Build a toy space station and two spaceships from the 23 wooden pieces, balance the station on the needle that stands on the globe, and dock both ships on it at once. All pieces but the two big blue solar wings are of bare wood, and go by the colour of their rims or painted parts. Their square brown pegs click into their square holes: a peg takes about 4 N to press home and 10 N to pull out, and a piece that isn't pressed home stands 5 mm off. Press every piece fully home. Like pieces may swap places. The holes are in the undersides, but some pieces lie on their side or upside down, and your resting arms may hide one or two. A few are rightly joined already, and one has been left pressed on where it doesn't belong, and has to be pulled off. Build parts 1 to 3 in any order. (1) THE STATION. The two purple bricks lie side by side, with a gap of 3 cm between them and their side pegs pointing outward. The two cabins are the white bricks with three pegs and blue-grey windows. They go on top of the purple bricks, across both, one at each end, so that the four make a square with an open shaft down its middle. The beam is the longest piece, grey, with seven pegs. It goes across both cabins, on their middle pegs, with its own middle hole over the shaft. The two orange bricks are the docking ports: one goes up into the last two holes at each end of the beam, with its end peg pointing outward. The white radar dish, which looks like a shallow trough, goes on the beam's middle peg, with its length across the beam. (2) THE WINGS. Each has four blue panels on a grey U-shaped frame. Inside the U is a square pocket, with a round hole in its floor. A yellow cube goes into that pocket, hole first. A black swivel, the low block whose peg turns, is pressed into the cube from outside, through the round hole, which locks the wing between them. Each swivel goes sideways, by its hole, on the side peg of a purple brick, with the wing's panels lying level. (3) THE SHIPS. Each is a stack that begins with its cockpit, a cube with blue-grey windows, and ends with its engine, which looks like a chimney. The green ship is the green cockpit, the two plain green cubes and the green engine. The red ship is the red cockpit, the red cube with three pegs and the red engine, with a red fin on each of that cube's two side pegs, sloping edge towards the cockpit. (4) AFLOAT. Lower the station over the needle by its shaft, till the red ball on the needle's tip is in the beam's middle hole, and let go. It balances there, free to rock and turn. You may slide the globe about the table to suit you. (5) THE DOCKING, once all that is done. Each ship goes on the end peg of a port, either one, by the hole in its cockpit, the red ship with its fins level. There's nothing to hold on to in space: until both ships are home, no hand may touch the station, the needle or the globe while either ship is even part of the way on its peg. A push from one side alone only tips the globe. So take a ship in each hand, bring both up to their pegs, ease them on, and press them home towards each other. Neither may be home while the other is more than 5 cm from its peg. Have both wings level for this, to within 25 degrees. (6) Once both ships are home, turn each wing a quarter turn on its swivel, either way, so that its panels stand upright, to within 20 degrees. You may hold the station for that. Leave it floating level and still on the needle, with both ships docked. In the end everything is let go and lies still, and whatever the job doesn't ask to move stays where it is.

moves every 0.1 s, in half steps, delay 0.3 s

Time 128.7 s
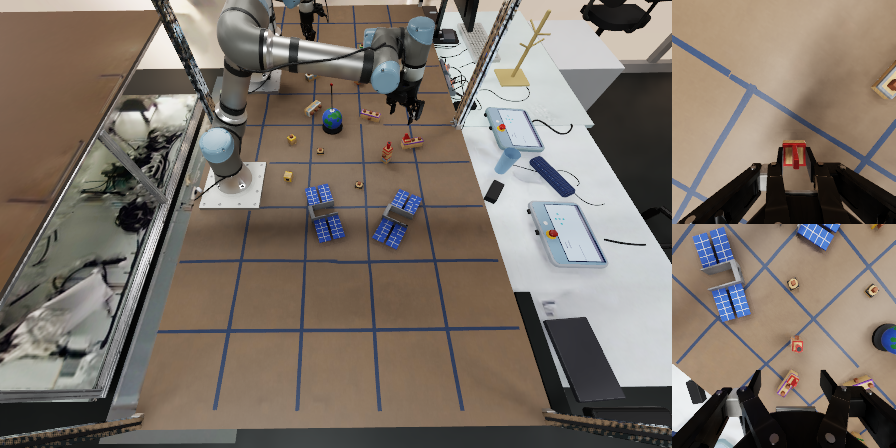C560 R559684467500600500427500568078 L460733686500600500554500416031

R497554507499428502500
R494558508499420502500
R494562508499416502500
R492564509500412500500
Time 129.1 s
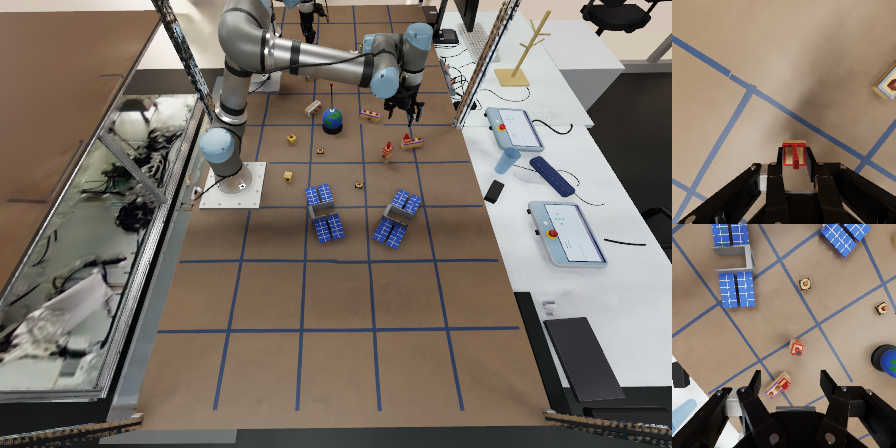C560 R559688468500600500414500551078 L460733687500600500554500416031

R492566509500410500500
R490566509500408500500
R490564509500408500500
R487564510500410500500
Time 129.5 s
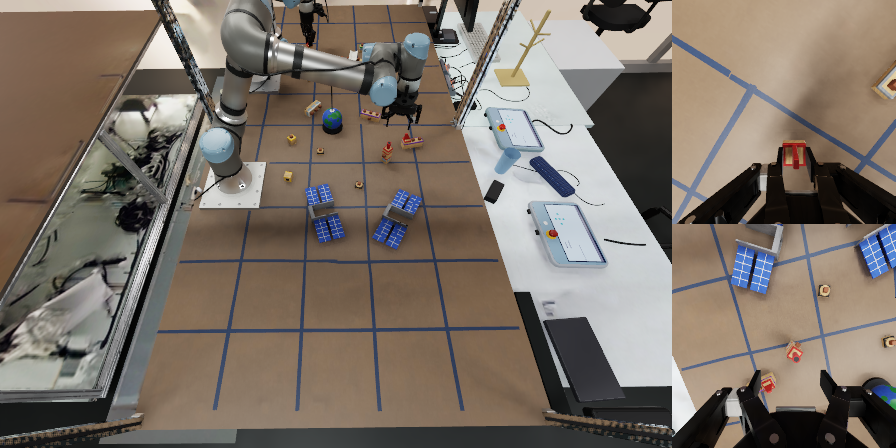C560 R558696469500600500402500518078 L460733687500600500554500416031

R487562510500414500500
R487558510500418500500
R488554508500422500500
R488548508500430500500
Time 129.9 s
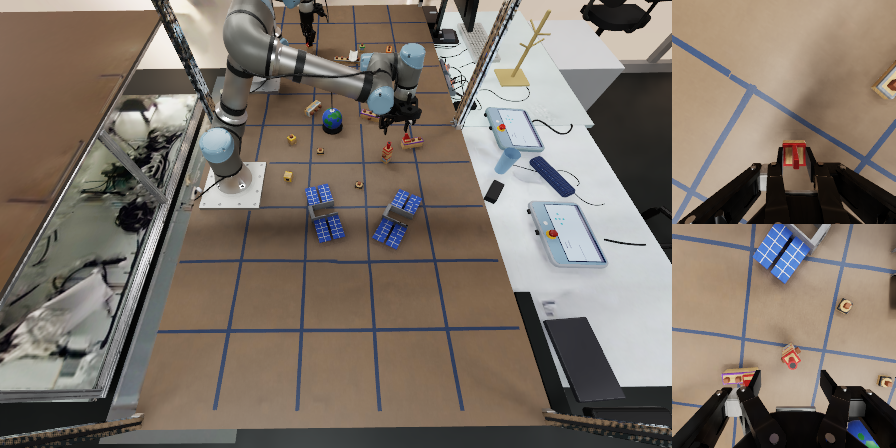C560 R557704470500600500402500480078 L460733687500600500554500416031

R489544506500436500500
R489536504500446500500
R491530505500456500500
R494520504500470500500
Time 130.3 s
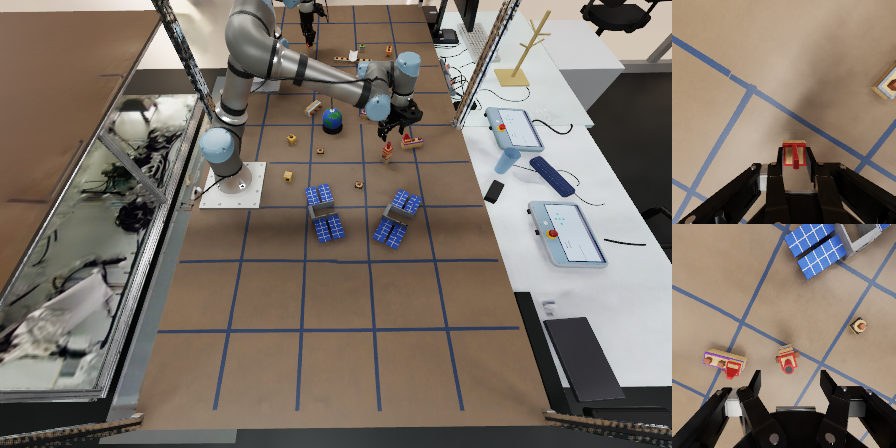C560 R555710471500600500414500450078 L460733687500600500554500416031

R495514502500480500500
R497508501500490500500
hold
hold
